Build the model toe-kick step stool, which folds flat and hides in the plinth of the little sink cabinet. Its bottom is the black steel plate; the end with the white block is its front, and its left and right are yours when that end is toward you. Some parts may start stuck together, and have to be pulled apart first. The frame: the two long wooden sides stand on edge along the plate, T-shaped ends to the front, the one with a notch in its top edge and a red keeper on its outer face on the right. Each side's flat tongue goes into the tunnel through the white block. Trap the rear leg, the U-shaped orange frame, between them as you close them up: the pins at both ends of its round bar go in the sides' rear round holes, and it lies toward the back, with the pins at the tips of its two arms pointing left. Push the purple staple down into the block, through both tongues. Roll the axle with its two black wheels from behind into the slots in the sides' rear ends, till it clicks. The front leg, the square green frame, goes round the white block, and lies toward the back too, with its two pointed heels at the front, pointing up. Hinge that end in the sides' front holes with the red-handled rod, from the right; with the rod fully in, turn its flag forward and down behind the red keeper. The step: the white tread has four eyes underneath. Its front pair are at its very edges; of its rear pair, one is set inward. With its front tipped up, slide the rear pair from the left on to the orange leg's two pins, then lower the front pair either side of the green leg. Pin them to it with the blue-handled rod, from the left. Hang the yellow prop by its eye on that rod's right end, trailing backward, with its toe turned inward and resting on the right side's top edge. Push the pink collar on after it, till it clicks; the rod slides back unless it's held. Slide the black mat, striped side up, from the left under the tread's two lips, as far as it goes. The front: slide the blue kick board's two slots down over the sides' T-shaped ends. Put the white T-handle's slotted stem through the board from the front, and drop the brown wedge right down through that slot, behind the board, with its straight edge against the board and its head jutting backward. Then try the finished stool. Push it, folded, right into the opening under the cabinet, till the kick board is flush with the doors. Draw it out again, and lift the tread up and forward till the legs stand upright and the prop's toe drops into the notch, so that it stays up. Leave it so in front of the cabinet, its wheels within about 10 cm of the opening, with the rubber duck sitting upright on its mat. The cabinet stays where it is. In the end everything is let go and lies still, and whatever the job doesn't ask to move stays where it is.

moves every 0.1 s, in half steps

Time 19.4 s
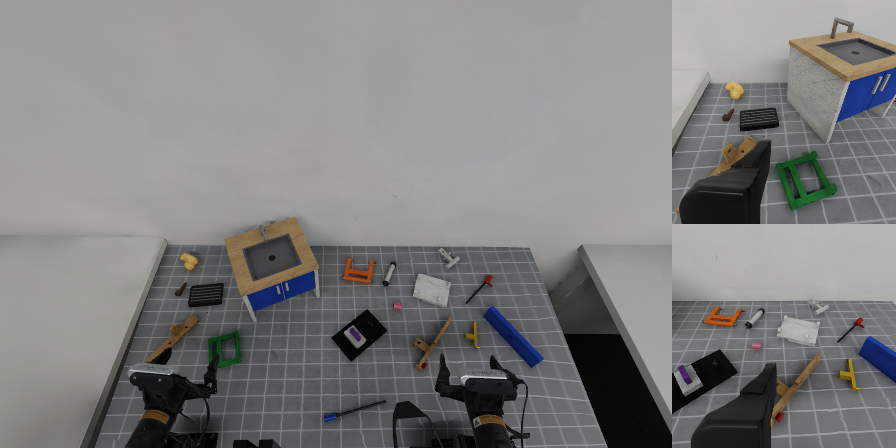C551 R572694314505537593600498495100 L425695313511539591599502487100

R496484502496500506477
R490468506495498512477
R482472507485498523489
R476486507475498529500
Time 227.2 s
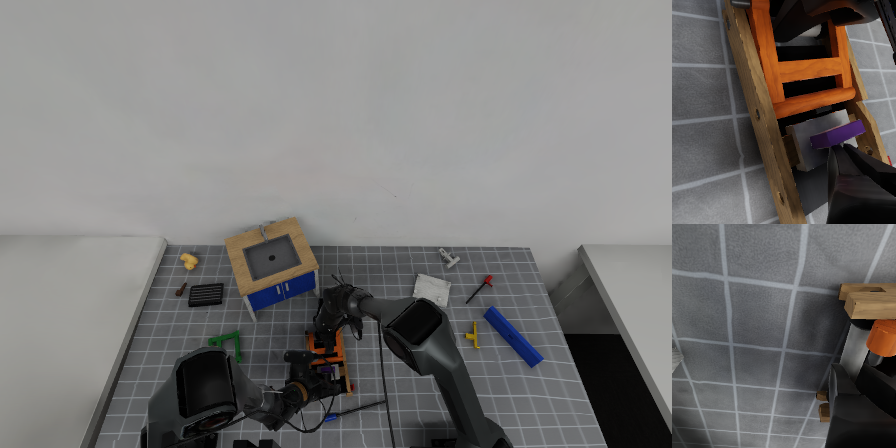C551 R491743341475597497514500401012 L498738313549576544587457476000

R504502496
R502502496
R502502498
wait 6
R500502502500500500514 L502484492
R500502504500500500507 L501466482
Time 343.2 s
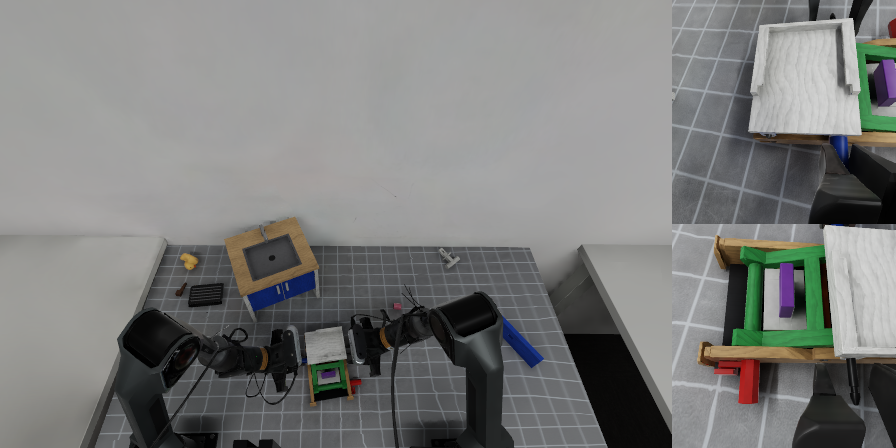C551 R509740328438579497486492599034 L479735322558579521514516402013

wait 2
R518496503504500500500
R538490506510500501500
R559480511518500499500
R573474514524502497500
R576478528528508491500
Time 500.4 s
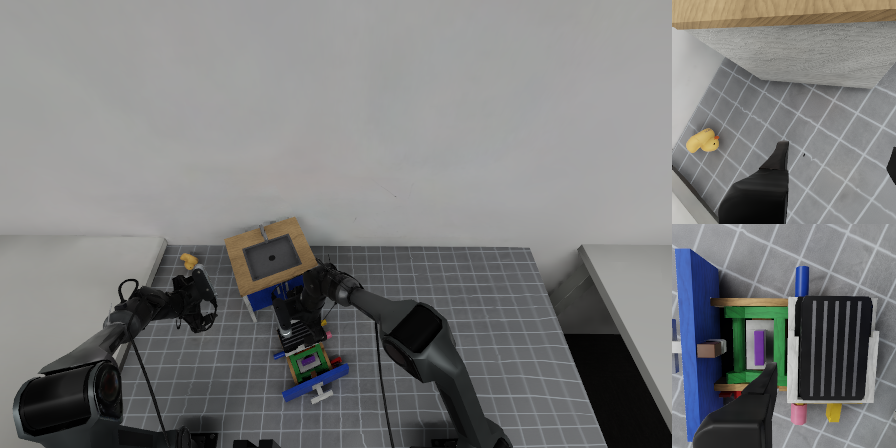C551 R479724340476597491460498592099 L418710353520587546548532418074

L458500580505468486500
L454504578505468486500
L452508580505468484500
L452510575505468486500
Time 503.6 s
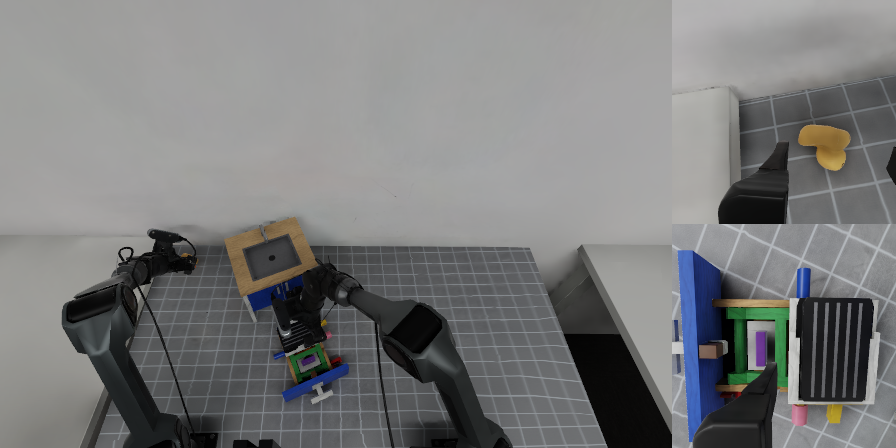C551 R478724339476597491459499591099 L384728397505577563597511478074

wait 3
R498510500
R494522500
R492530500
R490532500
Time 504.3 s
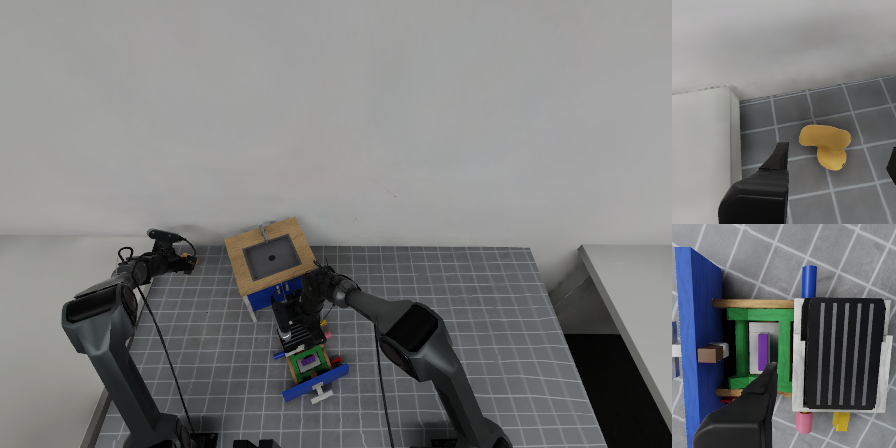C551 R478727338477597489459501591099 L384728397505577563597511479074

R490522502
R494512504
R496504504
R496508504
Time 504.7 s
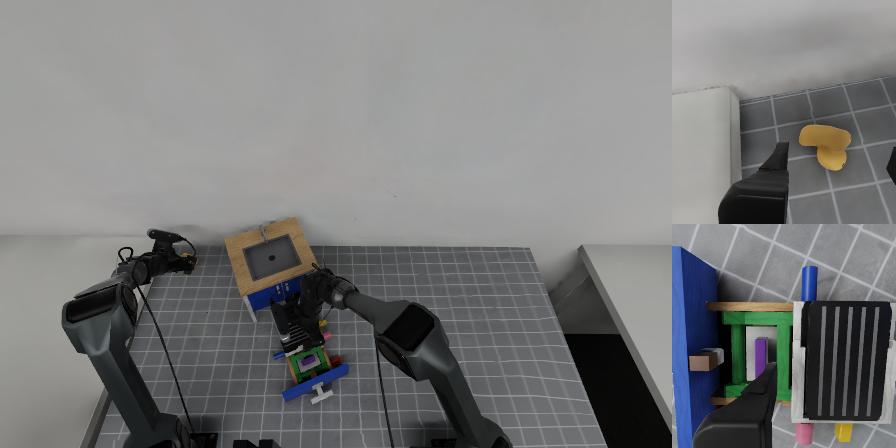C551 R477729338477597489459500591099 L384728397505577563597511479074

R494514502
R494516502
R494518500
R494518500
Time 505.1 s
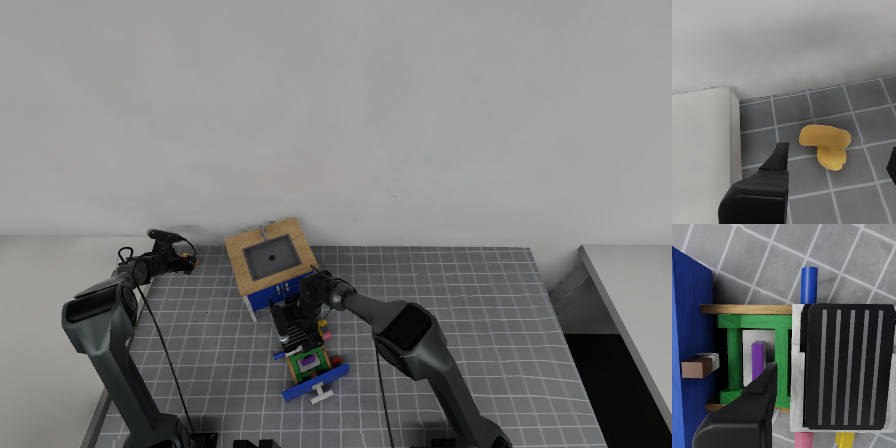C551 R477731338477597490460500591099 L384728397505577563597511479074

R496520500
R498514500
R500510500
R500506502
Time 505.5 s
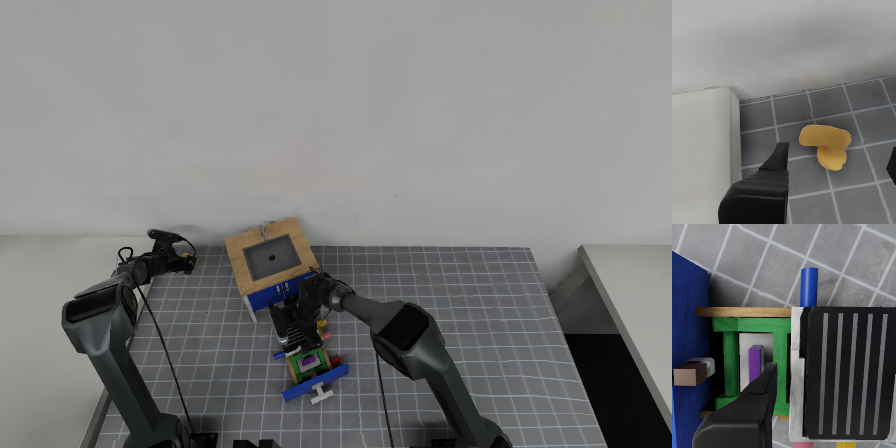C551 R476733338477597490460500591099 L384728397505577563597511479074

R500506500
R502506500500500500460
R500504502502500500460
R502504500500500500460
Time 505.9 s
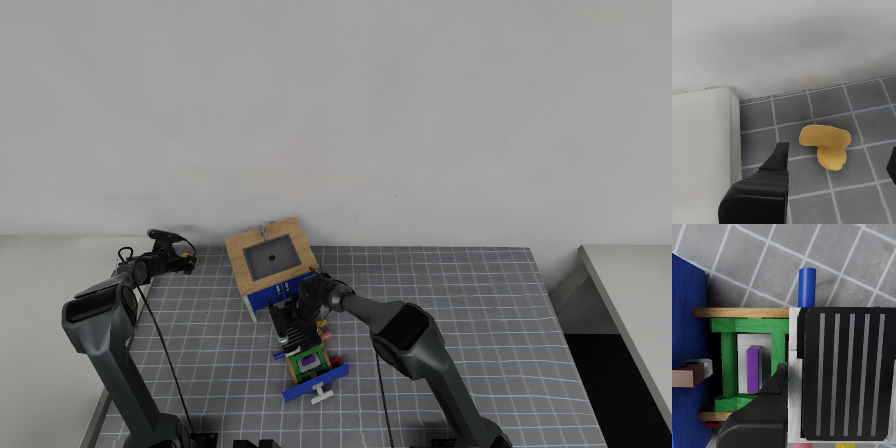C551 R476733338476597490460499591084 L384728397505577563597511479074

R502504500500500500460
R502504500500500500460
R502504500
R502504500
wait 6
R504488494
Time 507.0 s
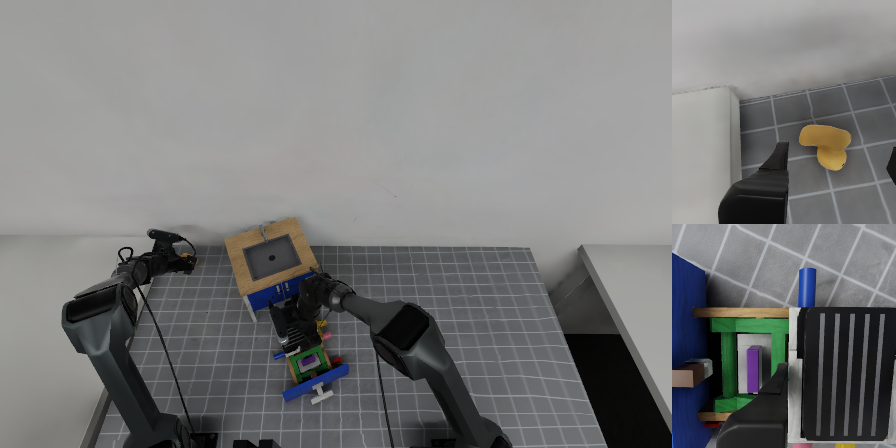C551 R476733338476597490459499591084 L384728397505577563597511479074

R507474488
R511462481
R511452475
R512446467
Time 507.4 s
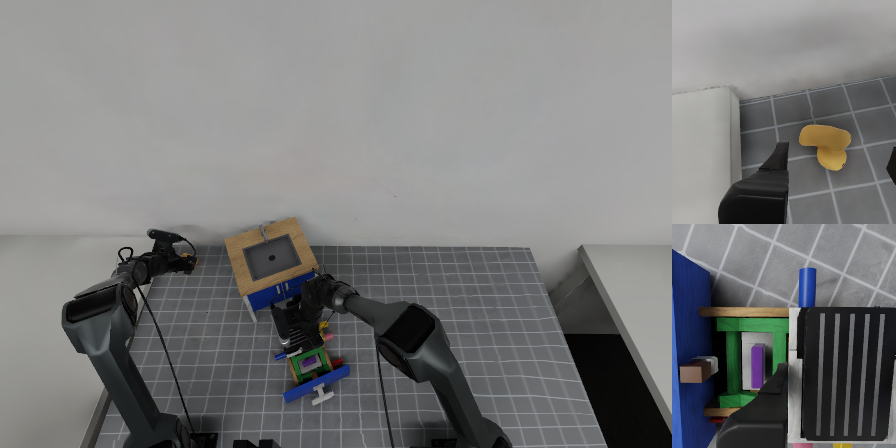C551 R477731337475597492460498592084 L384728397505577563597511479074

R512444461
R516448455
R518454451
R517464449
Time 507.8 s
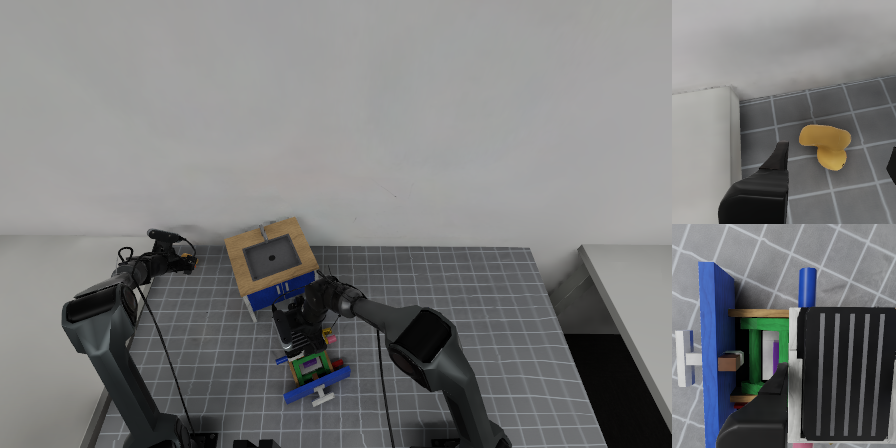C551 R479724332474596492460497592084 L384728397505577563597511479074

R519472447
R514480457
R512486461496498496490
R510490463
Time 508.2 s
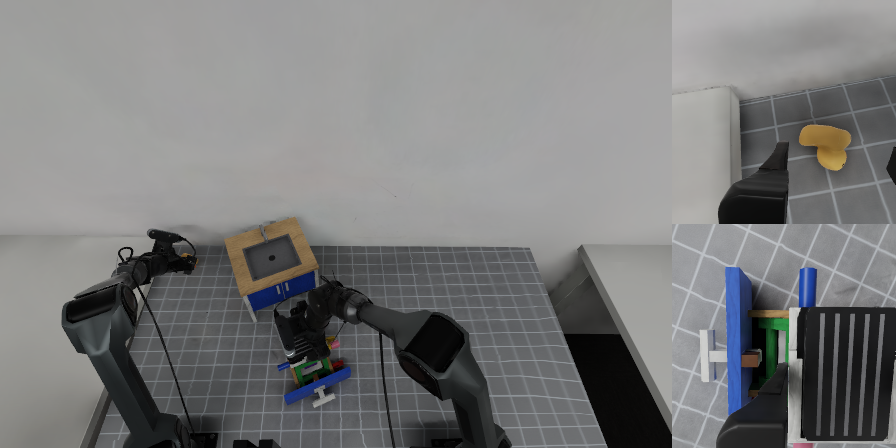C551 R481721328474596493460496591084 L384728397505577563597511479074

R512494461
R512498461
R510500467496498496490
R507502476496498496490
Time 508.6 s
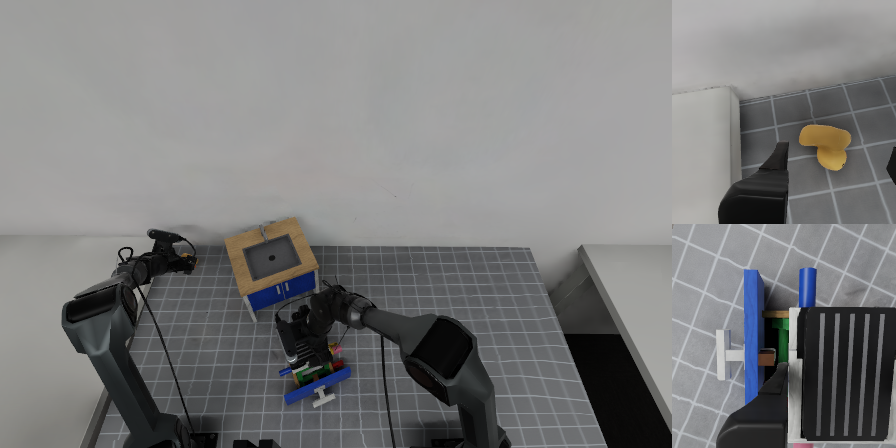C551 R483720325474596492460496591084 L384728397505577563597511479074

R505504482496498496490
R503504482496498496490
R503504482496498496490
R503504486496498496490
R500504492
R498504498
R496504502
R494502506
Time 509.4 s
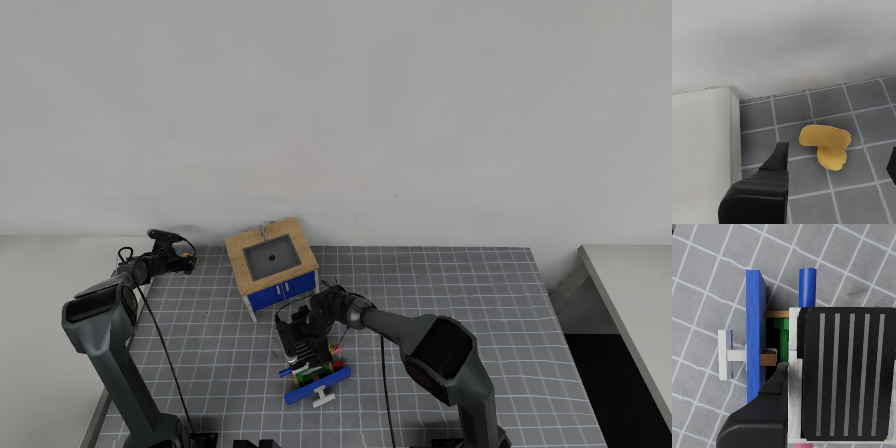C551 R483720324475596492459497591084 L384728397505577563597511479074

R492502508
R494502506
R496502504
hold
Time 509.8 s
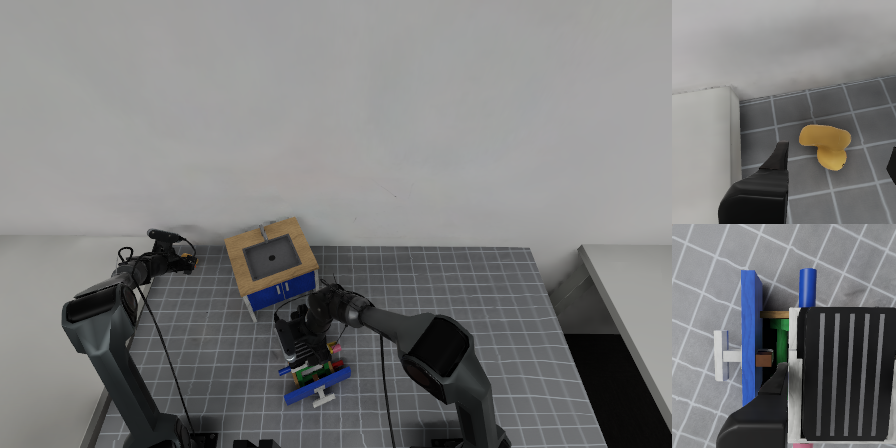C551 R482720325475596492459497591084 L384728397505577563597511479074

hold
hold
hold
hold
hold
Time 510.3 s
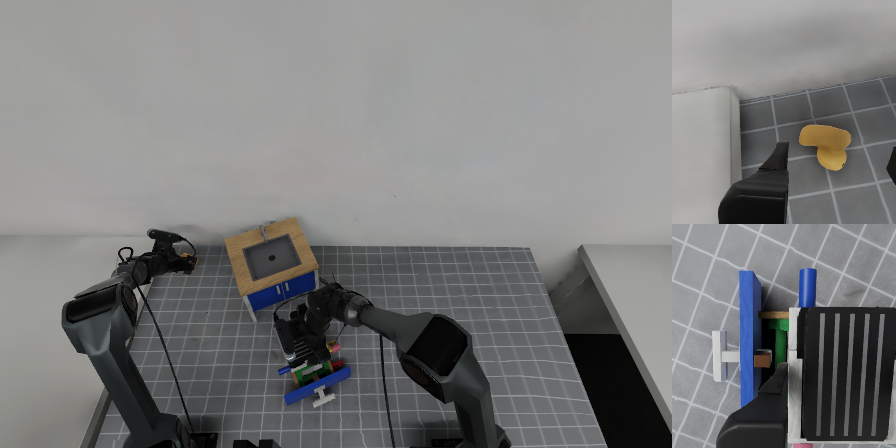C551 R482721326475597491459498591084 L384728397505577563597511479074

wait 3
R504498494
R505494490
R507494486
R509494482
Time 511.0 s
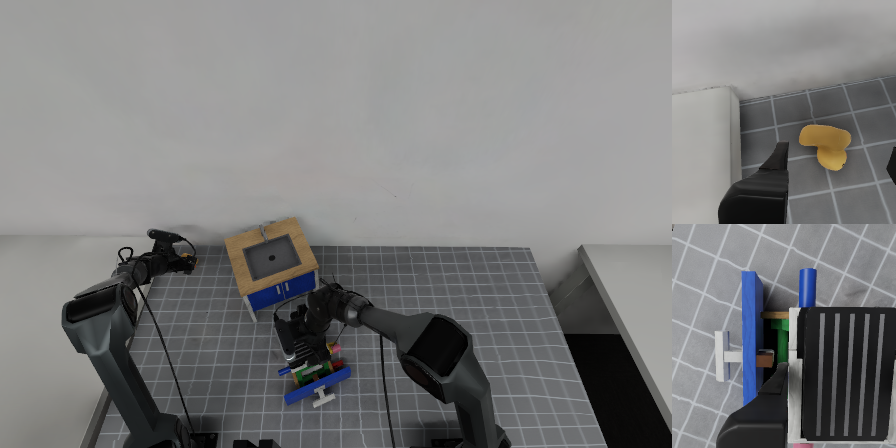C551 R482720325476597491459498591084 L384728397505577563597511479074

R509494480
R509494480
R509496482
R509496484
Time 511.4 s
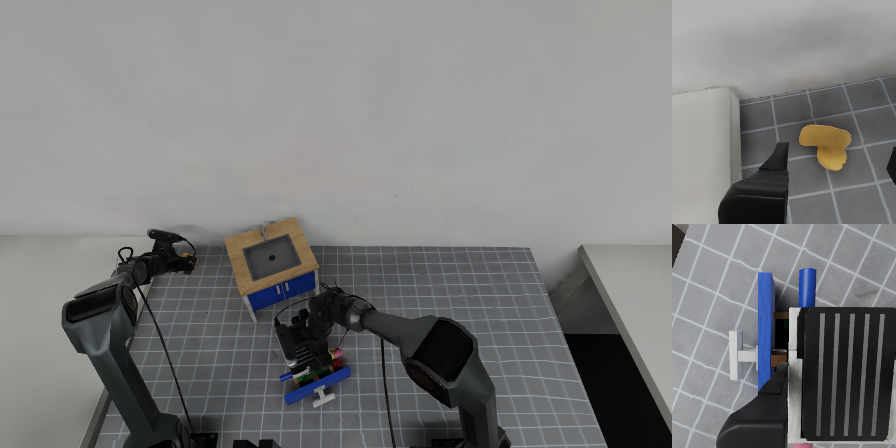C551 R483720321476597490459499591084 L384728397505577563597511479074

R505496490
R504498496
hold
hold
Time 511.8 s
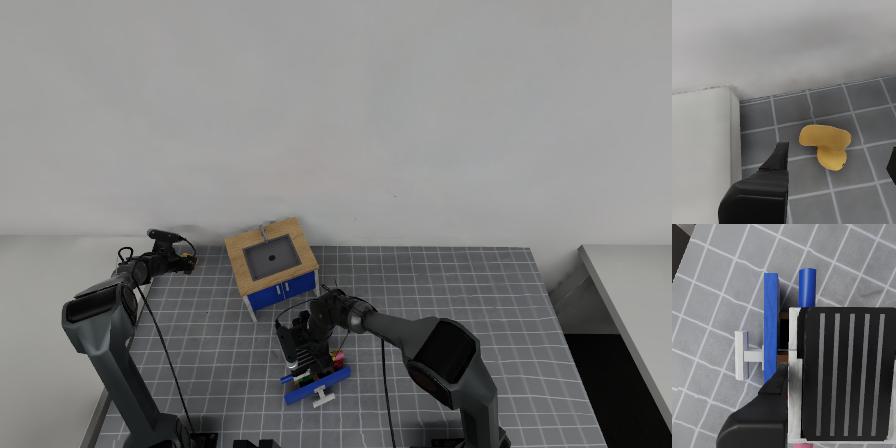C551 R484720321476597490459500591084 L384728397505577563597511479074

hold
hold
R500498504
R497498510
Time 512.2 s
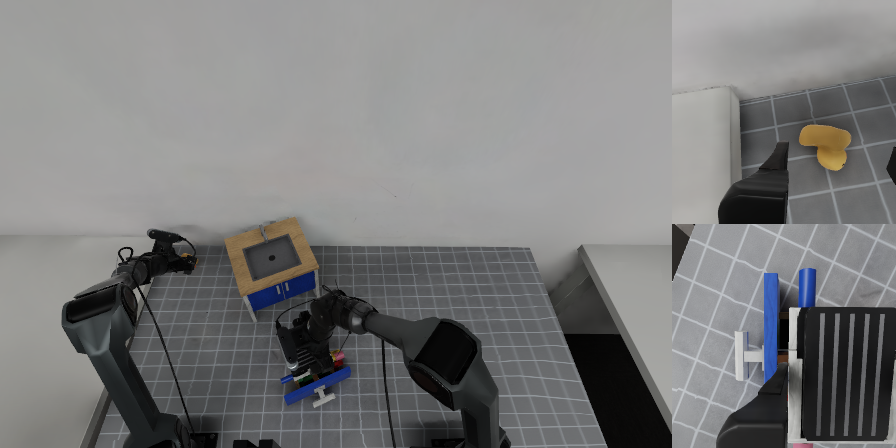C551 R484720320476597490459499591084 L384728397505577563597511479074

R495500512
R493500516
R491500520
R491500522
